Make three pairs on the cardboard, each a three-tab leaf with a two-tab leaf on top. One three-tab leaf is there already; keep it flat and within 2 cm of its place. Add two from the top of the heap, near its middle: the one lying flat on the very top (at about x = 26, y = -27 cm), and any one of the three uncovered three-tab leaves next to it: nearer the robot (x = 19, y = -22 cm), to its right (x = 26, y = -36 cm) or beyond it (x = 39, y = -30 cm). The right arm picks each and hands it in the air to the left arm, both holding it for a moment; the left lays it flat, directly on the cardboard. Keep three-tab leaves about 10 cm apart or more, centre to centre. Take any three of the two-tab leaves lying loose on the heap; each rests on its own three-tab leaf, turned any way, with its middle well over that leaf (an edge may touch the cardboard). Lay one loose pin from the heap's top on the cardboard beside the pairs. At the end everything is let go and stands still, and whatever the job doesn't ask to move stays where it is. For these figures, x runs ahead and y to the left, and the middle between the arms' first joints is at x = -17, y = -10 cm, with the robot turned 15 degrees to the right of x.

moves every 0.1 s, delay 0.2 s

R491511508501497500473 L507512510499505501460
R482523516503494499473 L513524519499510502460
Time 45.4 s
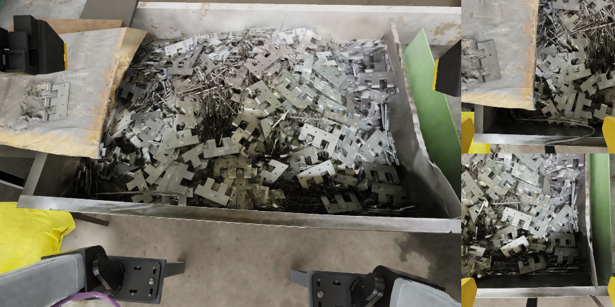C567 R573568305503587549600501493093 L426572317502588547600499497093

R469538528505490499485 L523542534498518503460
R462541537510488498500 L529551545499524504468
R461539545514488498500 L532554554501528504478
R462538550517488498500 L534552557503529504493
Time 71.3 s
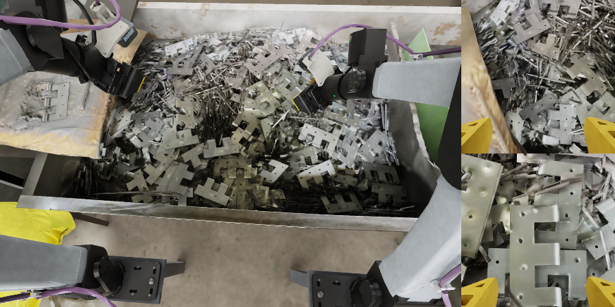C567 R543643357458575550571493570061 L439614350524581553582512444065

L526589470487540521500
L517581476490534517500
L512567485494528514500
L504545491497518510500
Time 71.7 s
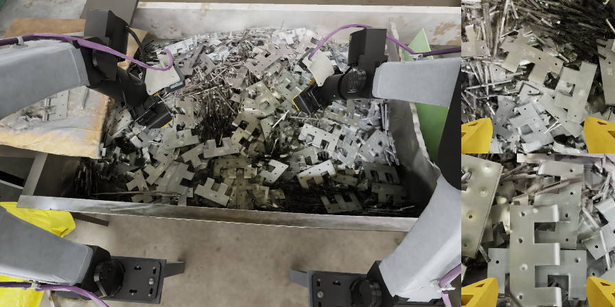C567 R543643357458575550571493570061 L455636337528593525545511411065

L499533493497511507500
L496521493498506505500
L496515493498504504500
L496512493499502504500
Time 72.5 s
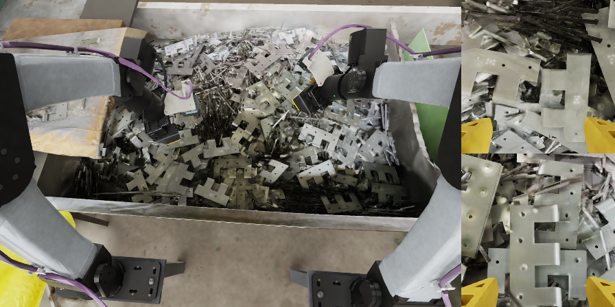C567 R543643357458575550571493570061 L457649336525596516526509404065

L498507494
L500503498
hold
hold
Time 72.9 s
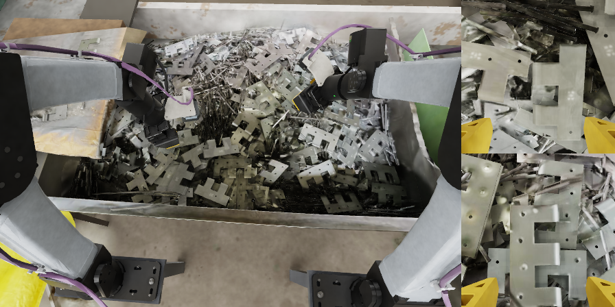C567 R543643357458575550571493570061 L456652334523596514525508404065

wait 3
R501505499499500500500 L500506497498500500500
R503511498498501500500 L499512495496500500500
R504515497497501500500 L499516493494500501500
R504515497497501500500 L498516492494500501500
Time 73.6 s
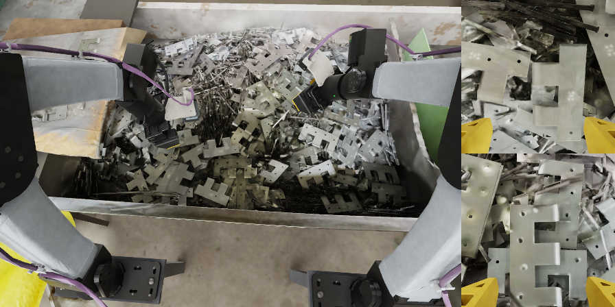C567 R543644356458576550571493570061 L456653333522597514525508403065

R503512497 L498513494495500501500
R501510498498500500500 L499510495496500500500
R500509498 L499508496497500500500
R499509498 L499507496497500500500
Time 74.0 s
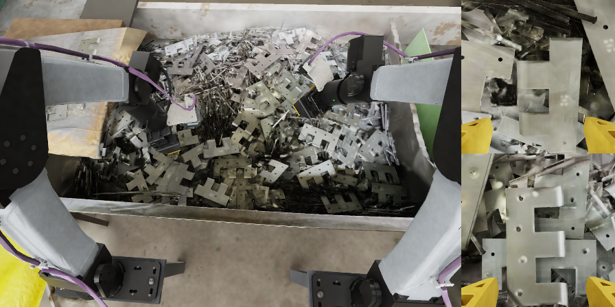C567 R544648355458577548572496570061 L456658331521597508525503403065

R499506499499500500500 L499505497
R500504499 L499505497
R500503500 L499503498
R500501500 L499502498
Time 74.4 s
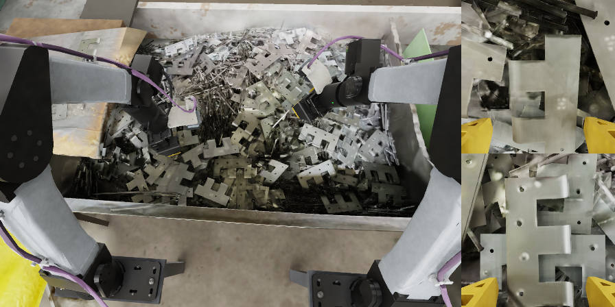C567 R544650355458578546572498570061 L456660330521598506525501403065

L500502499
L499502499
L499501499
hold
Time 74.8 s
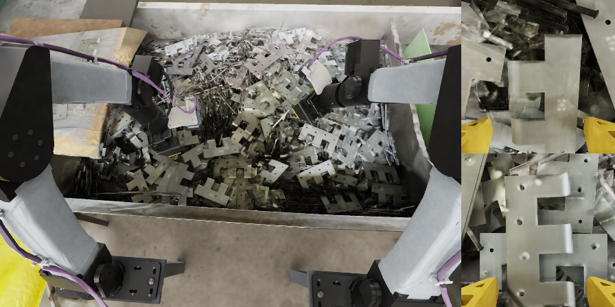C567 R544651355458578546572498570061 L456660330521598506525501403065

hold
hold
R500502500 L500500500499500500475
R500503500 L500500499499500500475
R500503500 L500500499499500500486
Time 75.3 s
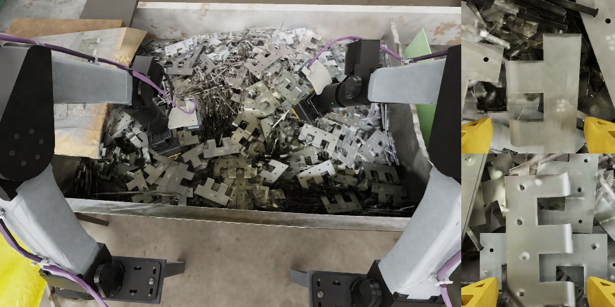C567 R544651355458578546572498570061 L456660330521598506524501403060

R500504499 L500499500499499500489
R500503499500500500481 L500499500499500500489
R500503499500500500481 L501499500499500500489
R500503499500500500489 L501499500
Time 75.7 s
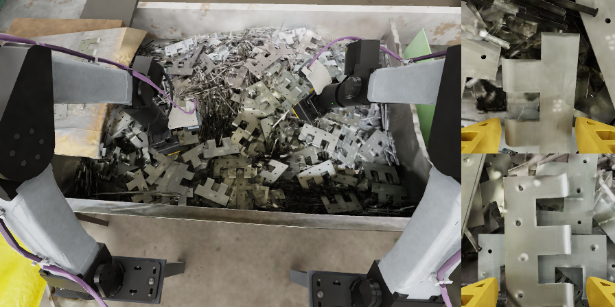C567 R544651355458578546572497570056 L456660330521598506524501403052

R500503499500500500490 L500499500
R499503499500500500490
R500503499500500500490
R500503499
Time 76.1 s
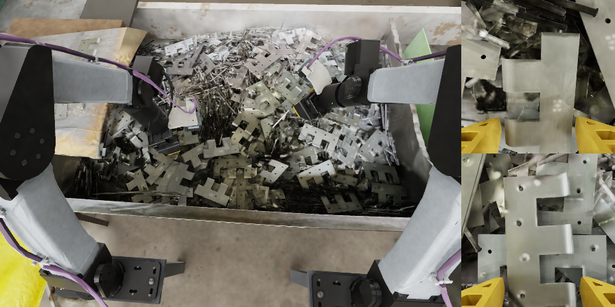C567 R544651355458578546572497570051 L456660330521598505524500403051

R500503499
R500502499
R500502499
R500502499
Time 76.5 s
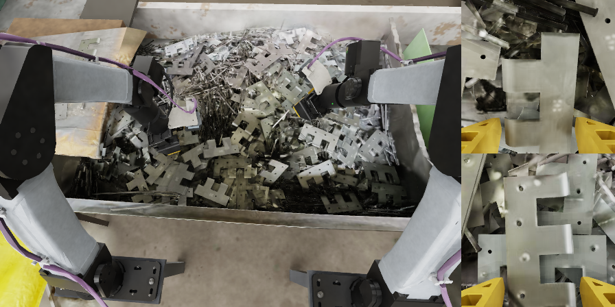C567 R544651355457578547572497570051 L456660330521598505524500403051

R500502499
R500502499
R500499500 L501496502502500500490
R500496501501500499490 L501493504503500499490
R500482504504500499490 L502479510507499499490
R500467508508500499490 L502465516512499498490
R487456504508494498490 L496441520512491497490
R473444499508488497490 L489421524511482497490
R456437492505481496490 L480408522504470497490
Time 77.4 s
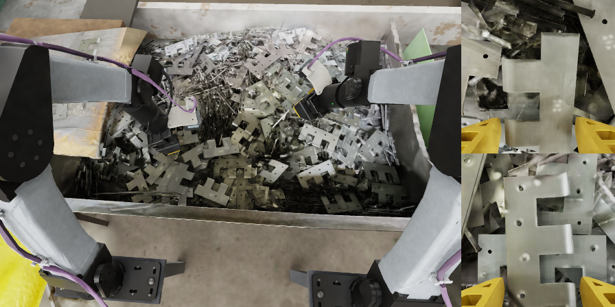C567 R544651355457577547572497570051 L456658331521598507524501403051

R445436487503476495490 L471406518498461497490
R442438485501475495490 L458415514493454496490
R444442479500474495490 L450425511490449496490
R446444474498474494490 L438445518490448496490
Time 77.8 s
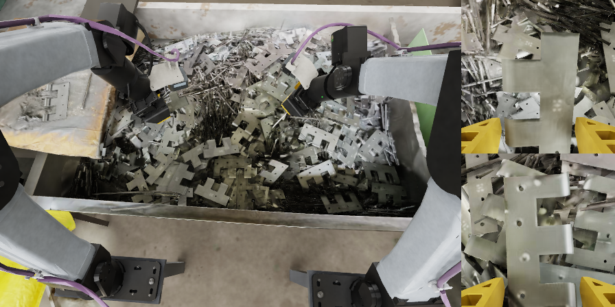C567 R531641353452578540558494581051 L451632341521596519548507412051

R447444472497474494490 L432463526491447496490
R446443471497474495490 L427489533491450496490
R448447469496474495490 L426504536492452496490
R450455465493474494490 L429505539494455497490
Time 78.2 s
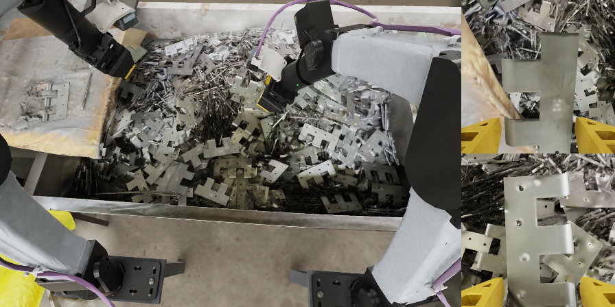C567 R512631348448582525534493594051 L433611352516595525584500446051

R451464463491475492490 L431502541497456498490
R459473463489477492490 L452505528497467499490
R467477463489480492490 L471512512495478499490
R486482470491487494490 L488511497494487499490
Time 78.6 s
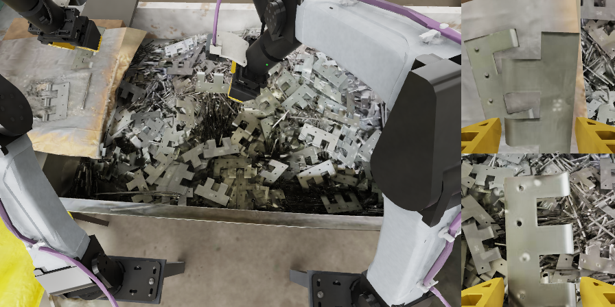C567 R493618344447584511509492599051 L411613368509596526599494486051

R500486476493493495490 L493506498497492501490
R507489480494497496490 L495500500499495502490
R506488486497498498490 L495499502501496503490
R505487490 L494498502501497503490
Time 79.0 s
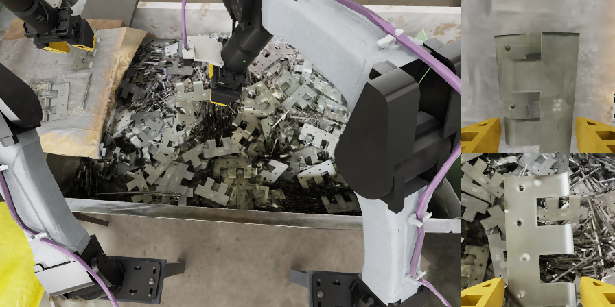C567 R485615339449586500495497600051 L407616368509597522600491498051

R504487491 L494499503501497503490
R504487492 L495499503502497502490
R503486494 L497499504502498502490
R502486497 L498499503
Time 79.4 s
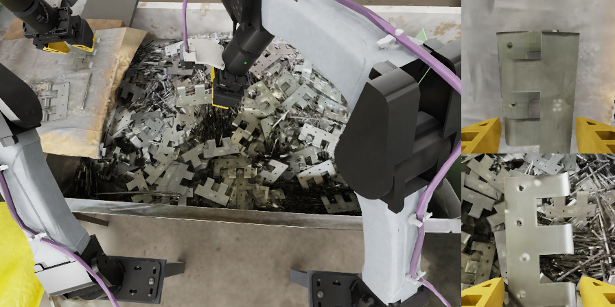C567 R486616337451587497494500600051 L407616368508597521600492500051

R500488499 L499499502
R500489500 L499499502
R500490500 L499497502
R499491501 L500495503
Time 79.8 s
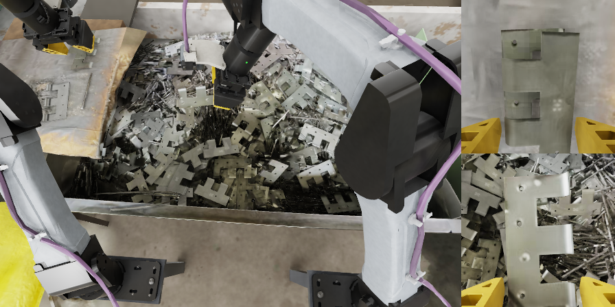C567 R487615335452588495494502600051 L406617368507598521600493502051

R499494501 L500494502
L500494501
R500502501 L500495500
R500502501 L500495500
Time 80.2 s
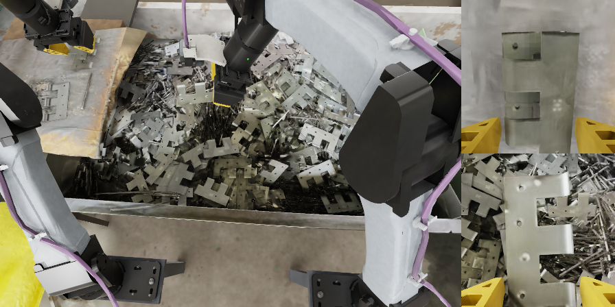C567 R487612335451587497494500600051 L406618368507597521600493502051

R499502501 L500495500
R499502500 L500495500
R499502501 L501495500
R500502501 L501495500
R500502501 L500495500
R500502501 L499496500
R499502500 L500498500
R500502500
R500502500
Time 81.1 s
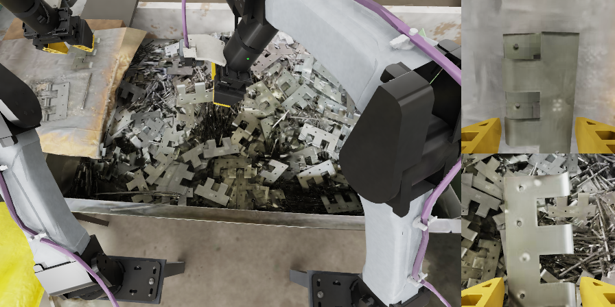C567 R487612335451587497494500600051 L406617368506597522600493502051

R500502500 L500503500499500500490
R500502500 L500508500498500499490
R500502500 L500511500497500499490
R500502500 L500514500496500499490
R500502500 L500517500496500499490
R500502500 L500521499495500499490
R500502500 L500523498494500498490
R500502500 L501524498494500498490
R500502500 L501523498494500498490
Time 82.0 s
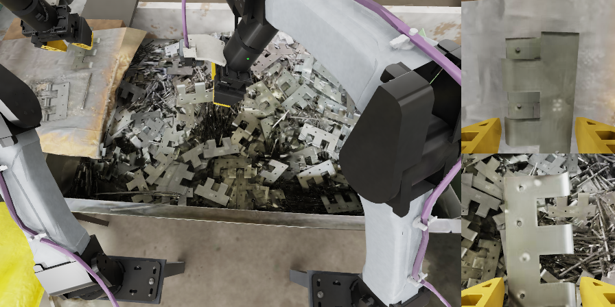C567 R487612335451587497494500600051 L406616369506597524600493502051

L501524498494500498490
L501524498494500498515
L501524497494500498515
L501523498494500498511
L500521498494500499500
L500516498495500499500
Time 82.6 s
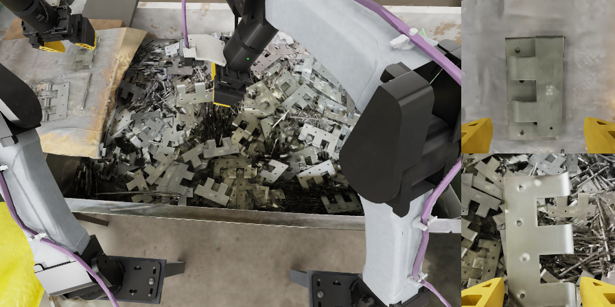C567 R487612335451587497494500600051 L406617369506597523600493502065

L500505499
L500495500
L500495499
L500497498
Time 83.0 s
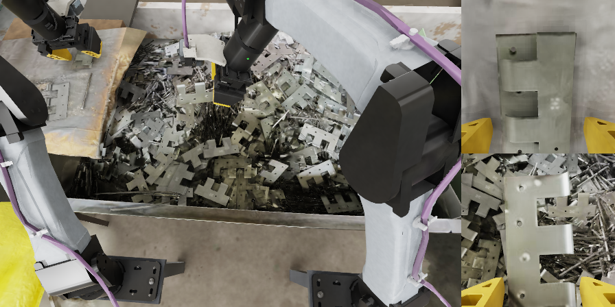C567 R487612335451587497494500600051 L406623369507598519600492502065

L500497498
L501497499
L501497499
L500497500
hold
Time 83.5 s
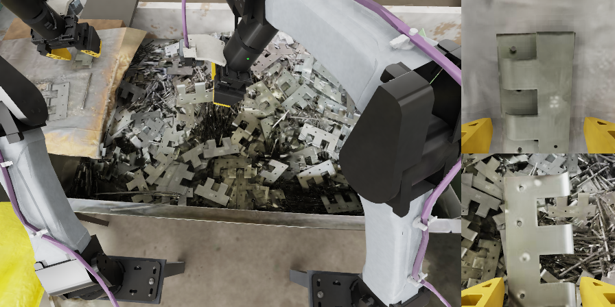C567 R487612335451587497494500600051 L406622369507598519600492502065

hold
hold
hold
hold
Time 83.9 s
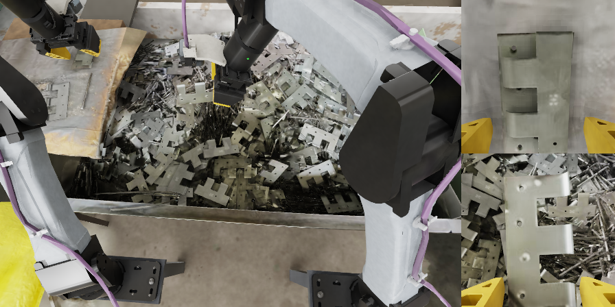C567 R487612335451587497494500600051 L406621369507598519600492502065

L500493500502500501500
L500487500503500501500
L507473496509505501519
L513458491515509500519
L531457481521521497510
L544457482530532494500
L556468482534541491500
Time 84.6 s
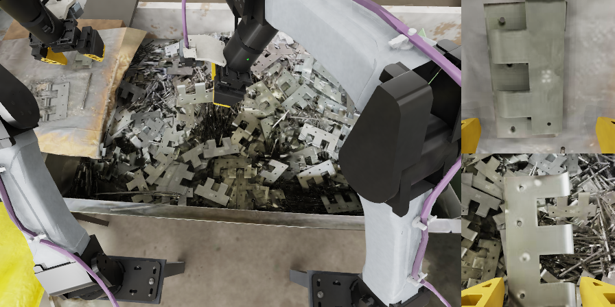C567 R487612335451587497494500600051 L408620363509598517600491499083

L563477486535546490500
L567483488536548489500
L569483486536549488500
L569480482536549487500
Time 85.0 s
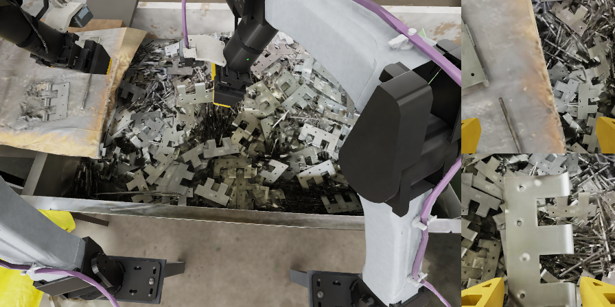C567 R487612335451587497494500600051 L422614350526591531592485465083

L570477479537550487500
L571477475536550486500
L572479471535550485500
L569488475528545485500
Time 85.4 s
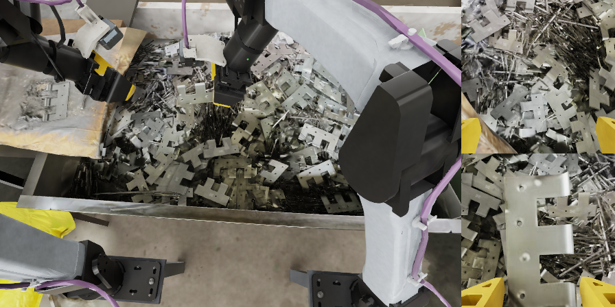C567 R487612335451587497494500600051 L441613342552579533566488426083

L566496480522540486500
L556503489514530489500
L547513495506522491500
L532516499501514492500
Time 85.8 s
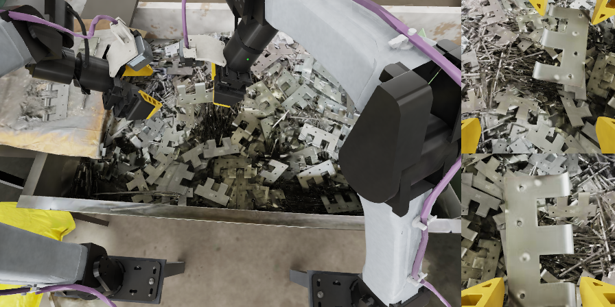C567 R487612335451587497494500600051 L458611335570567523532499405083

L523511502501509493500
L515500504504506494500
L512493504505505494500
L510492504505504494500
